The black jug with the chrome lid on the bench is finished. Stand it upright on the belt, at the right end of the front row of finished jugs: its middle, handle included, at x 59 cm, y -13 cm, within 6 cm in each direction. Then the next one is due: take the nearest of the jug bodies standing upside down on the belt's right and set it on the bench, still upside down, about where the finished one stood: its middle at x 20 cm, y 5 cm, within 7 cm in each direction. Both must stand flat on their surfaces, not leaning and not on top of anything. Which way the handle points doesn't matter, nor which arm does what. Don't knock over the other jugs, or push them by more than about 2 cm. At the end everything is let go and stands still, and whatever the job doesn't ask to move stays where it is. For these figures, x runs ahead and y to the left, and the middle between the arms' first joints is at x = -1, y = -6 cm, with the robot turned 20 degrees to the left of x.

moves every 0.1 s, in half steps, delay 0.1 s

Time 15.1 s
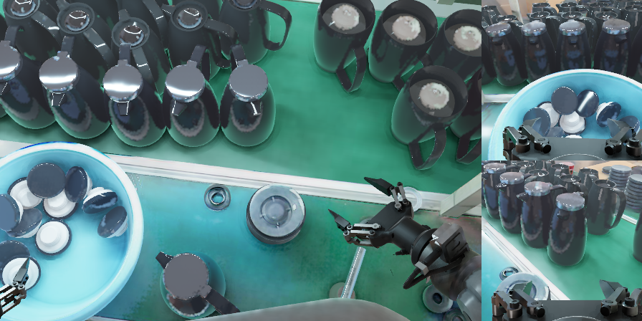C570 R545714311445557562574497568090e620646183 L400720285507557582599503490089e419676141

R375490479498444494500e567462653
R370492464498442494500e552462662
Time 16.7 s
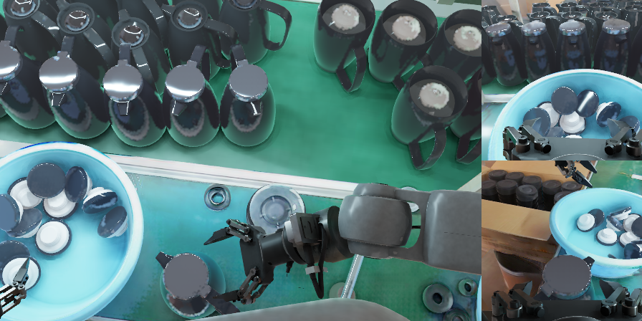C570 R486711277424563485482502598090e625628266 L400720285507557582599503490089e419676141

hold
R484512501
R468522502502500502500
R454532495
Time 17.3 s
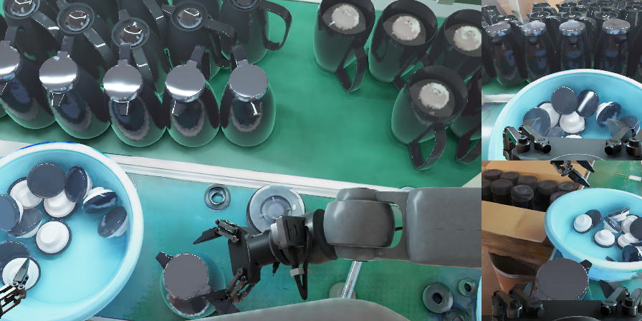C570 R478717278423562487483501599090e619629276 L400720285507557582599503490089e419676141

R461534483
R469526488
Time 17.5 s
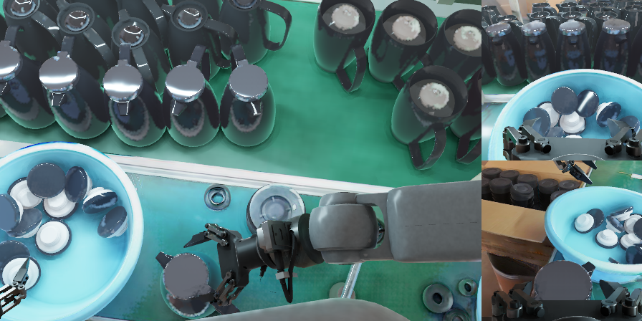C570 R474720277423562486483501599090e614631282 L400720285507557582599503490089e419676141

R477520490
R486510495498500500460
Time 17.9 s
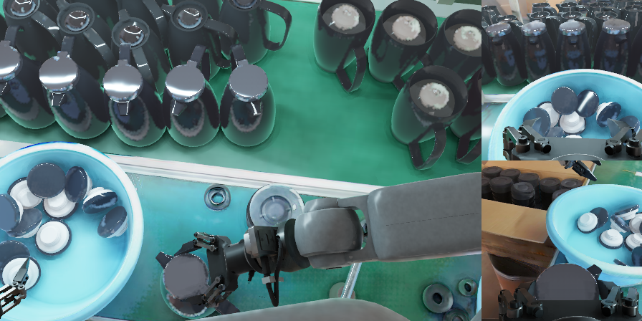C570 R471723275423562485482502598078e611633286 L400720285507557582599503490089e419676141

R498500500500500500460
R498500500500500500460
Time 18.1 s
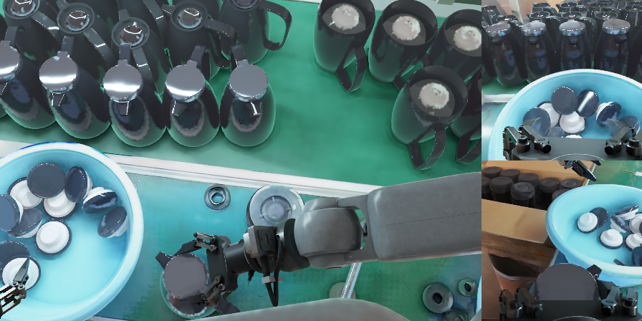C570 R471723275423562485482502598078e611633286 L400720285507557582599503490089e419676141

R498500500500500500460
R500486500
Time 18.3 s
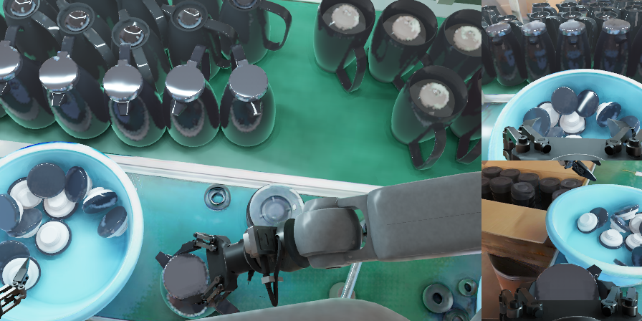C570 R471723275423562485482502598078e611633286 L400720285507557582599503490089e419676141

R502472502
R505448508500502502490
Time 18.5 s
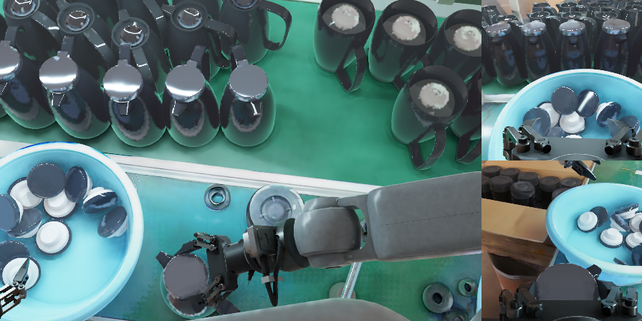C570 R473722275424564485483503598078e612632285 L400720285507557582599503490089e419676141

R503426516502504504490
R510408533504506504490
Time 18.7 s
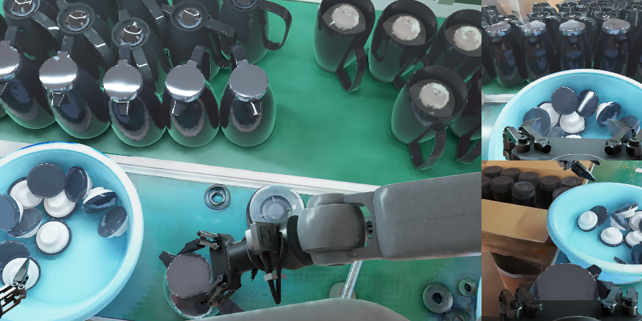C570 R474717276424564485484504599078e614629282 L400720285507557582599503490089e419676141

R517400541504508504490
R520406550506510506490
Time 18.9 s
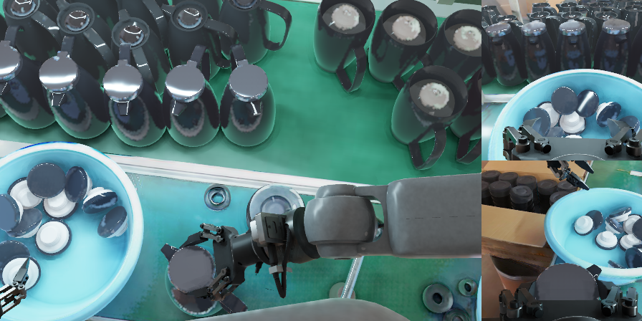C570 R476709279424564486486505599078e618627277 L400720285507557582599503490089e419676141

R522420552506512506490
R514452533504508504490
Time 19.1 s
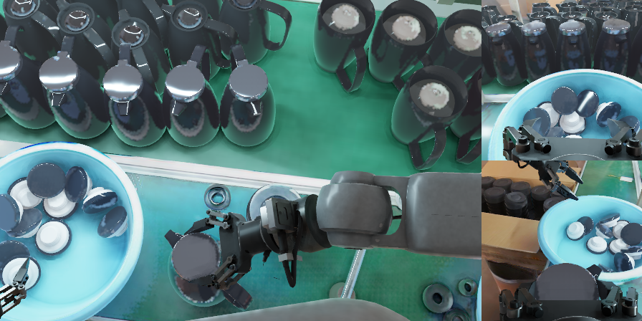C570 R479702284423563490490504599078e622626271 L400720285507557582599503490089e419676141

R501472516
R494486502
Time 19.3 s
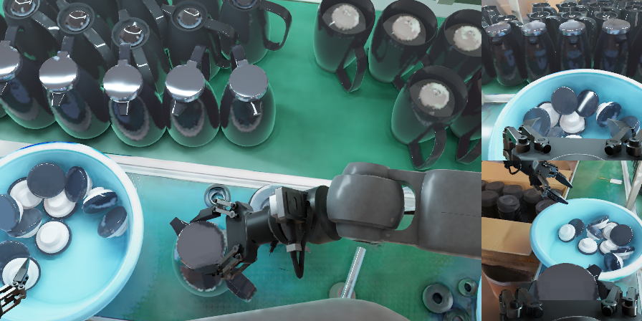C570 R480700285423563492491503600078e623625269 L400720285507557582599503490089e419676141

R494488500
R494488500
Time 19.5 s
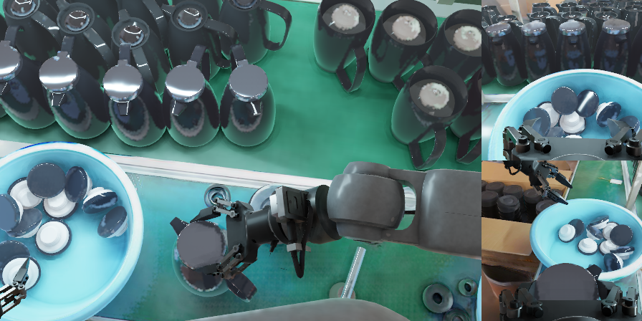C570 R480700285423563492492503600078e623625269 L400720285507557582599503490089e419676141

R494488500
R496490502
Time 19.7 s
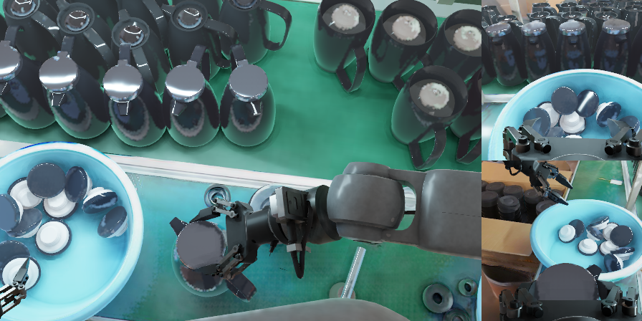C570 R479700285423563492491503600078e623625269 L400720285507557582599503490089e419676141

R498494502
hold
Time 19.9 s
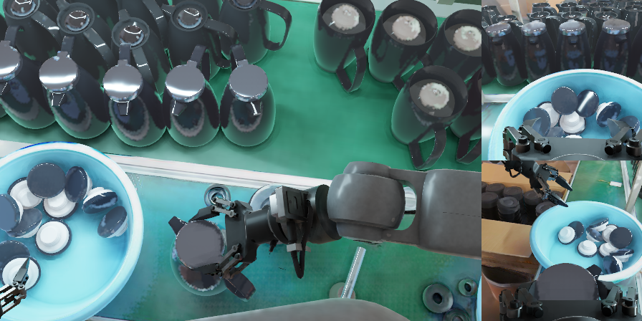C570 R479699286422562492491502600078e623625269 L400720285507557582599503490089e419676141

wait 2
R516484521500506500490
R533468543500512500490
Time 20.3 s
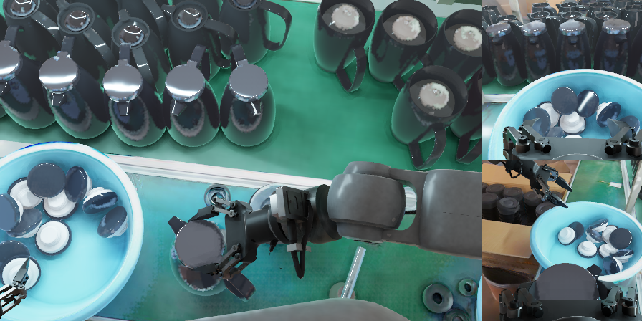C570 R480698286422562492492503600078e624625266 L400720285507557582599503490089e419676141

R546468562502520498490
R549474568502522498490
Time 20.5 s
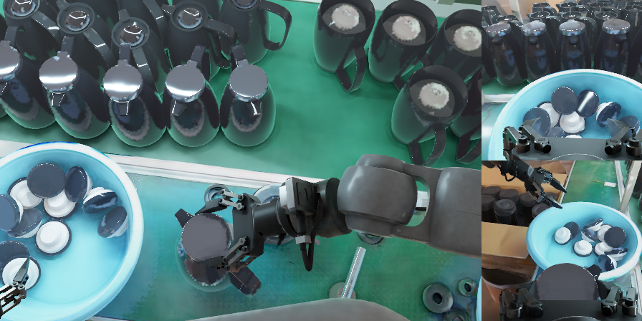C570 R484695291422563497498502600078e627626261 L400720285507557582599503490089e419676141

R549478564500520500490
R533486543500514500490
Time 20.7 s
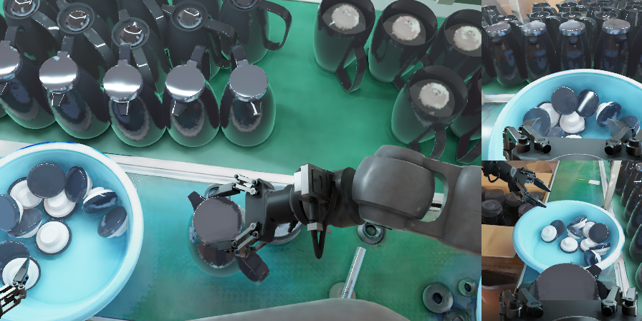C570 R489693296422563501504503600078e629627256 L400720285507557582599503490089e419676141

R537492547502516500490
R544494551500518500490
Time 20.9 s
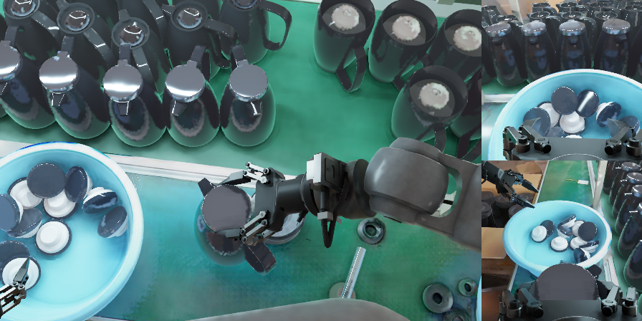C570 R492691300422563505508502600078e630628252 L400720285507557582599503490089e419676141

R555496564500522500490
R540496549502518500490
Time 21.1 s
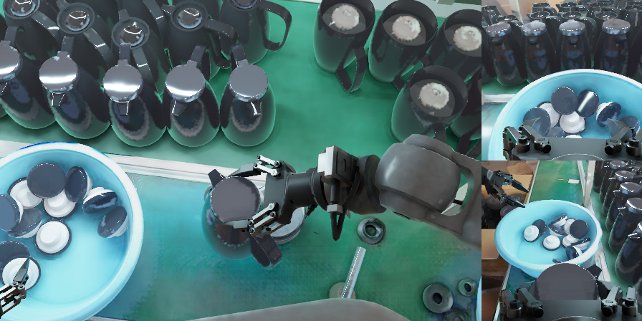C570 R497691306423563510515502599078e631630248 L400720285507557582599503490089e419676141

R541498545500518500490
R546500550500520500490
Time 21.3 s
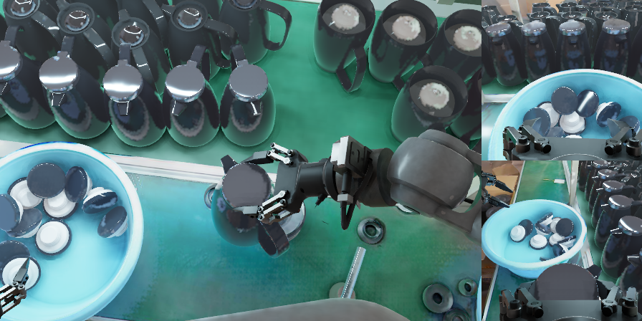C570 R500691309423562514520502598078e632631245 L400720285507557582599503490089e419676141

R555500564500524500490
R540500549500518498490
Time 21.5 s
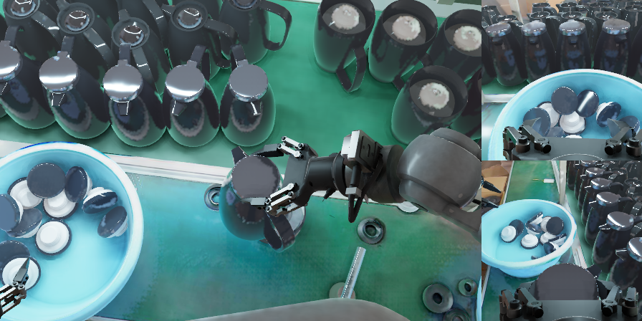C570 R505691315425562520528502596078e633632242 L400720285507557582599503490089e419676141

R539500547500518498490
R542500551500522500490
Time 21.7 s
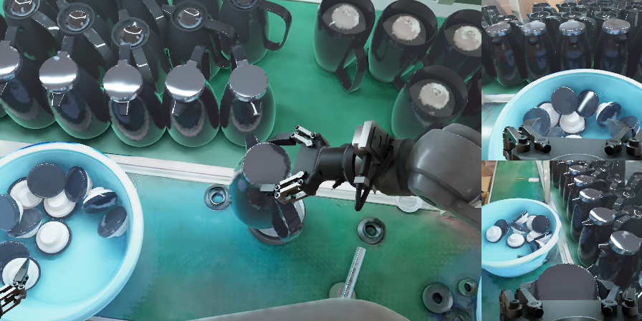C570 R508691318426563524533502595078e633633240 L400720285507557582599503490089e419676141

R553502566500526500490
R539502547500518500490
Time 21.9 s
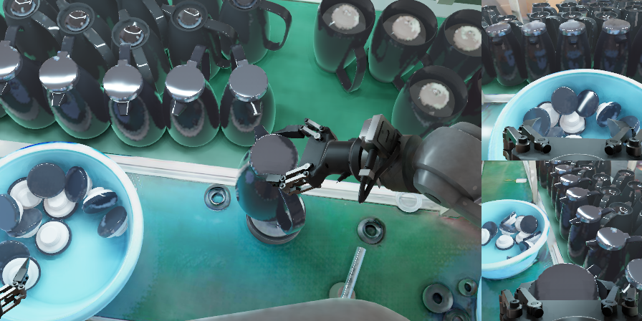C570 R513691325428563531541502591078e633633239 L400720285507557582599503490089e419676141

R535502545500520500490
R540502553500524500490
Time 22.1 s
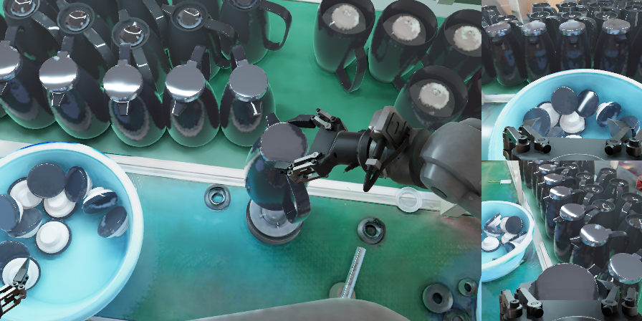C570 R516691328430562535546503589078e633634238 L400720285507557582599503490089e419676141

R549506564500528498490
R549506564500530498490
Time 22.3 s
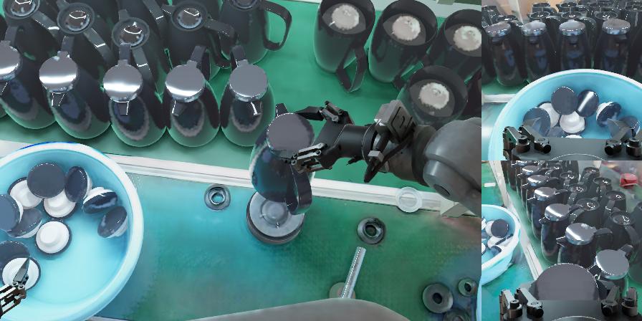C570 R521691335434562542555502583078e633634238 L400720285507557582599503490089e419676141

R546508562500530500490
R538508553500524500490
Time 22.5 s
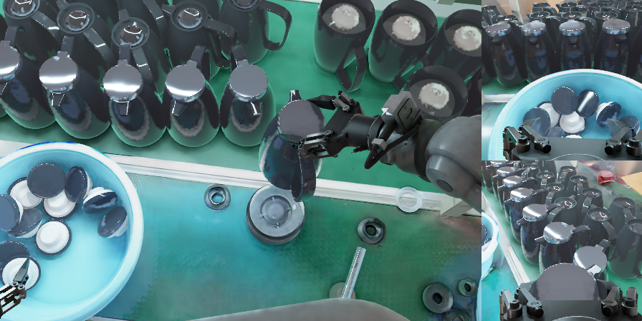C570 R525692341439562549564502577078e633634238 L400720285507557582599503490089e419676141

R536512553500526498490
R540514557500530498490
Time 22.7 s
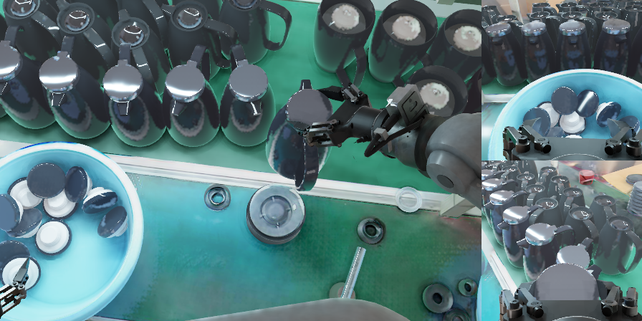C570 R529692347444562555571502570078e633633239 L400720285507557582599503490089e419676141

R533514549500524498490
R533520549498522500490
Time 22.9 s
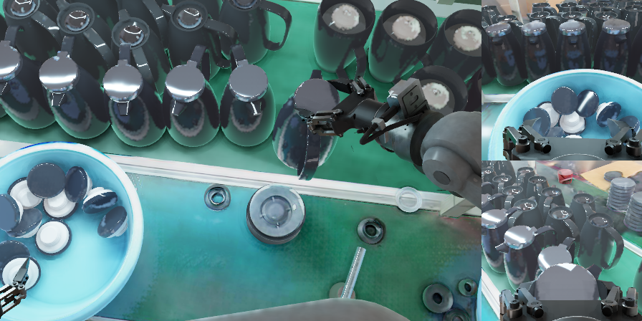C570 R532693351449562559576502564078e633632241 L400720285507557582599503490089e419676141

R534526555498526500490
R534526551500524498490
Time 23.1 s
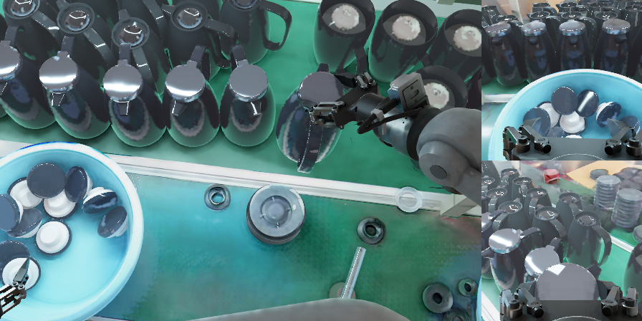C570 R536695357455562564583503555078e632631245 L400720285507557582599503490089e419676141

R527538544500520496490
R523552540498518498490
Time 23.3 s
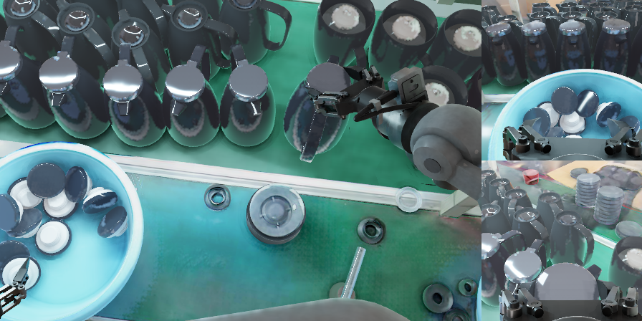C570 R539698362460562568587503549078e631630249 L400720285507557582599503490089e419676141

R522552534498514498490
R516560523498508498490
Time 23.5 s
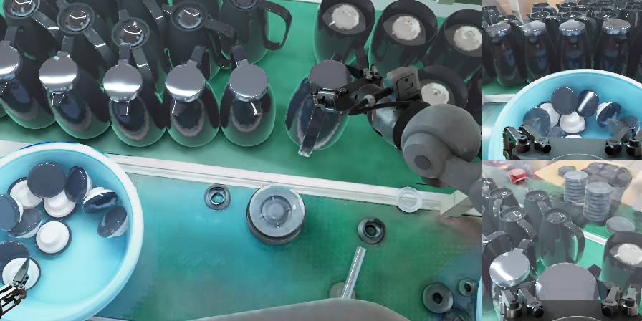C570 R542703365465562570590503543078e630629252 L400720285507557582599503490089e419676141

R509568519500506498490
R507552511
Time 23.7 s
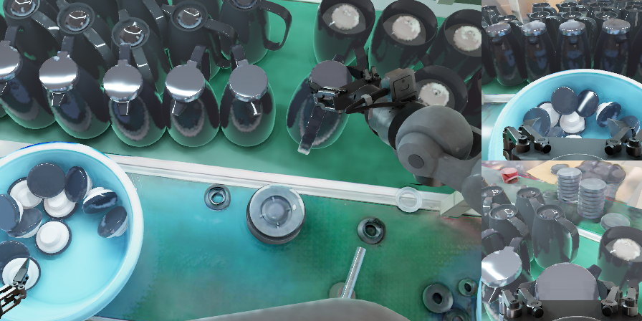C570 R542707367465562571591503541078e629629255 L400720285507557582599503490089e419676141

R506548506
R503550510500502498490
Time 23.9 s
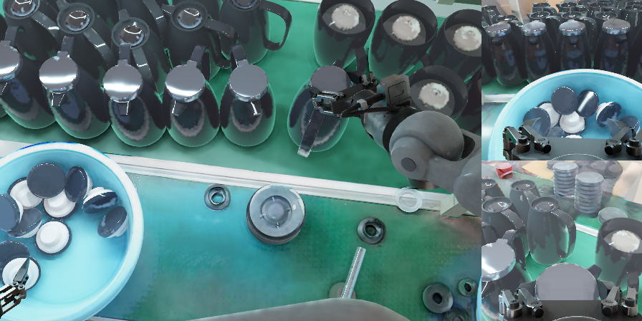C570 R542712368466562571591503541078e628628259 L400720285507557582599503490089e419676141

R505552508
R504550502
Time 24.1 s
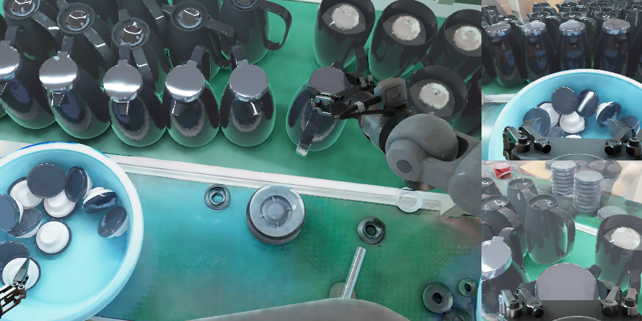C570 R543717369468562571592503539078e627629261 L400720285507557582599503490089e419676141

R502534502
R502524502
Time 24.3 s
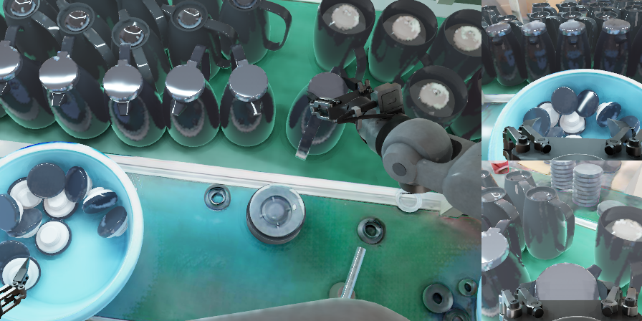C570 R543721369468562571592503539078e626629263 L400720285507557582599503490089e419676141

R502514502500500498514
R500506502500498498511
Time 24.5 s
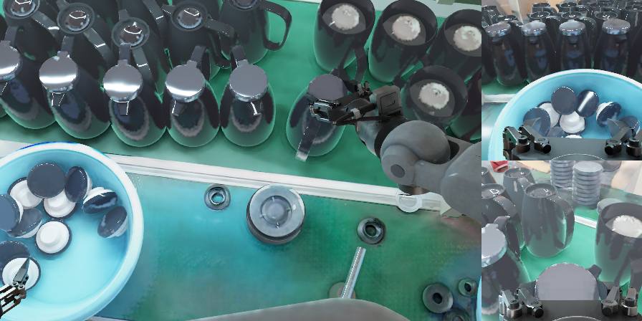C570 R543722369468563571592503539079e626629264 L400720285507557582599503490089e419676141

R502502502500500498510
R508510497
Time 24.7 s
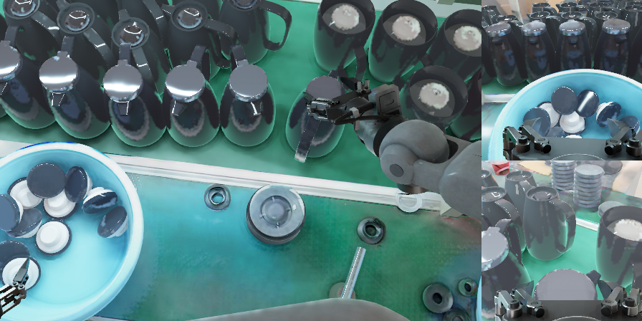C570 R542721370467561572592503539088e626629264 L400720285507557582599503490089e419676141

R506514494
R505514492
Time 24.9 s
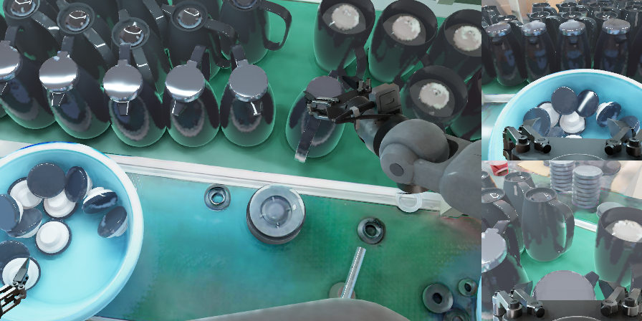C570 R543721370468562572592503539088e626629264 L400720285507557582599503490089e419676141

R504512494
R507492492
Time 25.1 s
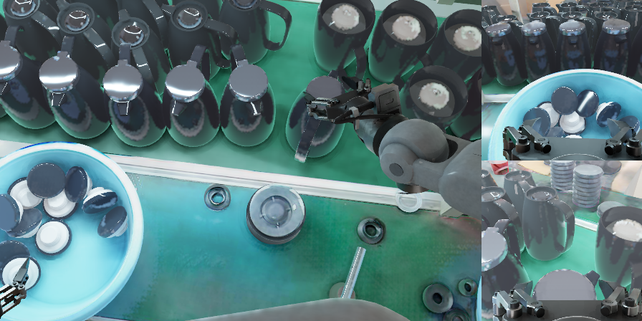C570 R543721370468562571592503539088e626629264 L400720285507557582599503490089e419676141

R505472492
R502442494
